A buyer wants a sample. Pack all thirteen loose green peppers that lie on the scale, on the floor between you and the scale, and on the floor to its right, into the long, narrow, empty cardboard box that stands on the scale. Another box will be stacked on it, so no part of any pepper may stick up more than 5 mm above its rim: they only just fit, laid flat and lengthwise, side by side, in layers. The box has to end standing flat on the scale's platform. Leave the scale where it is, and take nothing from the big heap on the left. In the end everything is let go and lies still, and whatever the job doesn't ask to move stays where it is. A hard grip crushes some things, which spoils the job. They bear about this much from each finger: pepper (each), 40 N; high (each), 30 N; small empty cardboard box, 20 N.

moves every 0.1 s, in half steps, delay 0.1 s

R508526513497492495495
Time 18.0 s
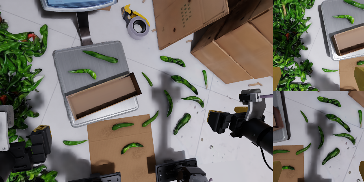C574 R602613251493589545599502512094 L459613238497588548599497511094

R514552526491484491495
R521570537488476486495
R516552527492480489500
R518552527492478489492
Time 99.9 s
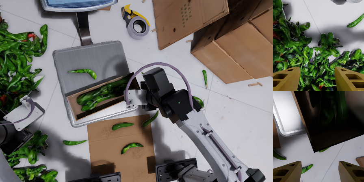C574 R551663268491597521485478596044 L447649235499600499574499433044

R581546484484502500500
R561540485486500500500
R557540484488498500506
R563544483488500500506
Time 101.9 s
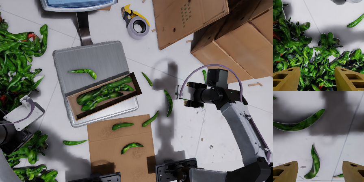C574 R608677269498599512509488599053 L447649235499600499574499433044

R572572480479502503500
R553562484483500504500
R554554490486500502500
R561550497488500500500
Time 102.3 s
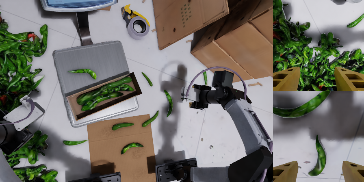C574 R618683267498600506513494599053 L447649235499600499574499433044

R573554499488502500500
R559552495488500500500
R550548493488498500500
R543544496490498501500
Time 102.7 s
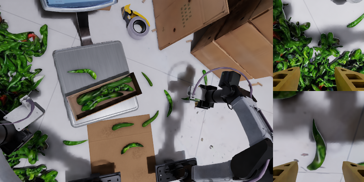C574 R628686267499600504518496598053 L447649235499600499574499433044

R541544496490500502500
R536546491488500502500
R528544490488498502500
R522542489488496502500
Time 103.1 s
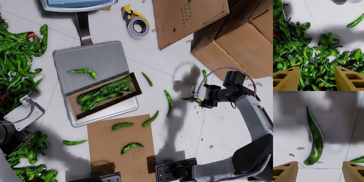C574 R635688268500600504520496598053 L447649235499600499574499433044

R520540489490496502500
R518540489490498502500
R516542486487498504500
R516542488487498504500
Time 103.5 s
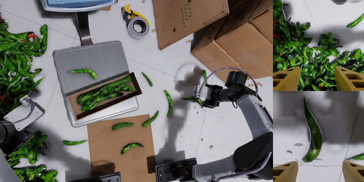C574 R638689269500600504521496598053 L447649235499600499574499433044

R512540488489498504500
R506538487490496502500
R502536486489496504500
R500538486487496504500
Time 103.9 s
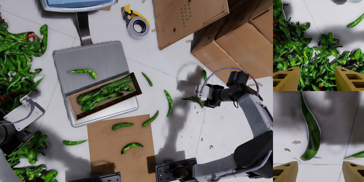C574 R640690269501600504521496598053 L447649235499600499574499433044

R500538488489496504500
R500538488489496504500
R498530486491498503500
R499518490494498501500
R499508494
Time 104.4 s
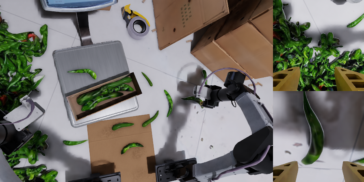C574 R640693268499600500520500598053 L447649235499600499574499433044

R499506496
R498504498
hold
hold
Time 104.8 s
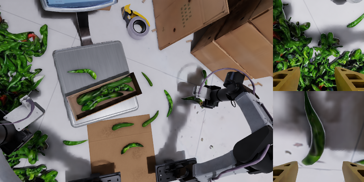C574 R640694268499600499519501598053 L447649235499600499574499433044

hold
R509526495500512500500
R519552493500524500500
R518574490500522502500
R505586481495516503500
R491574480493510505500
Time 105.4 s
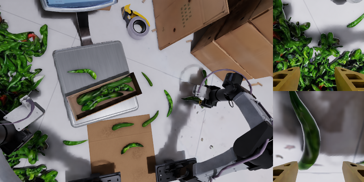C574 R644701269500600501526499597053 L447649235499600499574499433044

R487558482493506503500
R490538486498506502495
R492528489498504502495
R490520486497504504492
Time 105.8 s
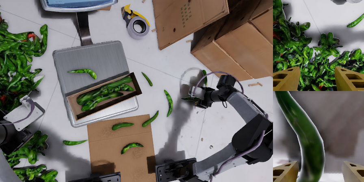C574 R644709268500600500528500596050 L447649235499600499574499433044

R490516486497504504492
R492510489498504502492
R490510488498504502492
R492510489498504502492
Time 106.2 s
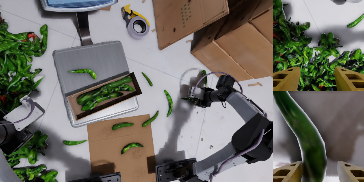C574 R644710268500600500528500596039 L447649235499600499574499433044

R492510489498504502492
R491506491498504502492
R495504495500502502492
R496502499500500502492
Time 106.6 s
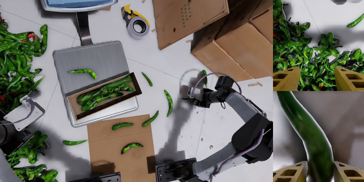C574 R643712266499600499529502596028 L447649235499600499574499433044

R498500502500500500492
R498500502500500500492
R498500500500500500492
R500500500500500500495
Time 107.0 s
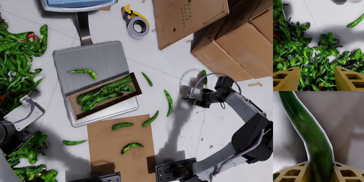C574 R643712266499600498530502595023 L447649235499600499574499433044

R500500500500500500506
R500460500
R500420500
R469394505504486499500
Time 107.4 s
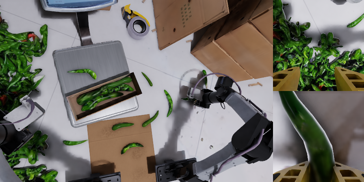C574 R642711264497600495530505595022 L447649235499600499574499433044

R449376531515474494500
R423372539517462492500
R401386524511454496500
R399398511508454499500
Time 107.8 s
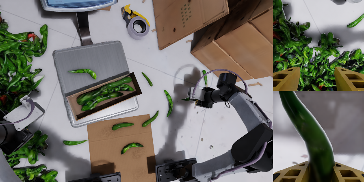C574 R633696265498600496519505598022 L447649235499600499574499433044

R402398508508454499500
R403396510510454499500
R401394514510454499500
R402390520514454500500
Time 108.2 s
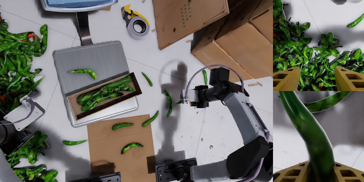C574 R616684264498600492496508600022 L447649235499600499574499433044

R403384530518454499500
R402378532520454501500
R401378530520454501500
R433408526518468501500
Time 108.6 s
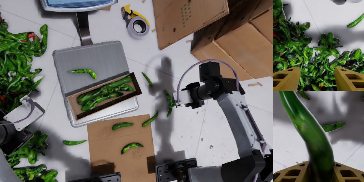C574 R599671264500600491473509596022 L447649235499600499574499433044

R464434523518482503500
R489454517514492502500
R494458513514494502500
R494458515514494502500
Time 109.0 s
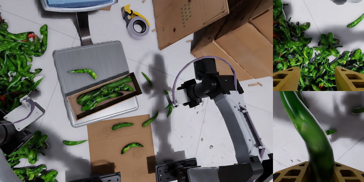C574 R594667265500600493465507593022 L447649235499600499574499433044

R494458515514494502500
R494464511512494502500
R495476507508496501500
R496490501
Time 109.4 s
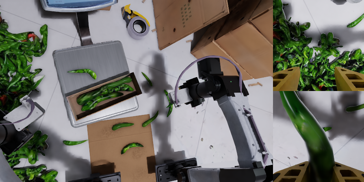C574 R594662267500600498463502593022 L447649235499600499574499433044

hold
hold
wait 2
R469502502
R439502501
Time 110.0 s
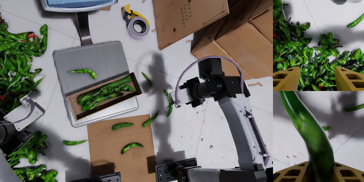C574 R593661267500600499462501592022 L447649235499600499574499433044

R417502502
R439506501
R441512501498510500500
R437518503494510497500
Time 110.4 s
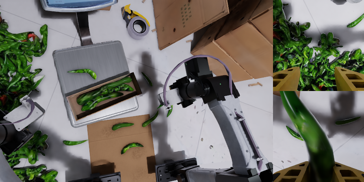C574 R581659267499600501458499591022 L447649235499600499574499433044

R421520502494508497500
R441524503494510497500
R445524502492510497500
R439522505492510497500
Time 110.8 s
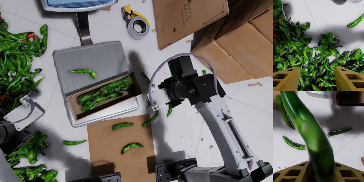C574 R568658267499600502457498590022 L447649235499600499574499433044

R422522507495510495500
R441526503495510495500
R443526504495510495500
R441524505495510495500
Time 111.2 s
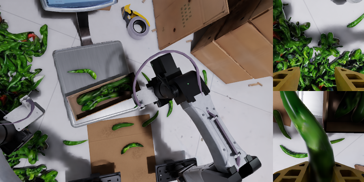C574 R556658268499600502457498590022 L447649235499600499574499433044

R424524507495510495500
R441528503495510495500
R441528505497510495500
R438528507497510495500
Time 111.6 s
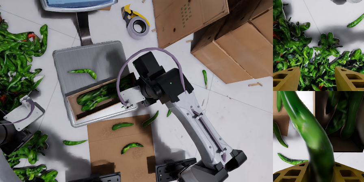C574 R545658268498600501457498590022 L447649235499600499574499433044

R422526507499508496500
R441530503497508495500
R443536506499508496500
R438538509500510498500
